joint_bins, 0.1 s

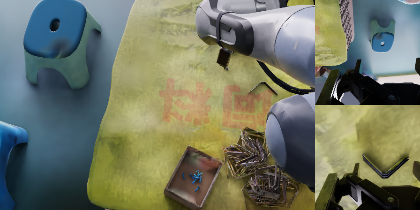R joints 17 45 -5 -89 5 134 -58, 685 -155 15, -1 0 -100, -92 39 1, 88. L joints 4 -63 7 -158 2 125 8, 349 361 394, 48 -1 -88, 1 100 -1, 88. Camera 70 3 950, 43 3 -90, 7 -100 0

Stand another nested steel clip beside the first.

128 131 128 128 129 130 128 255 128 128 128 128 128 128 128 255
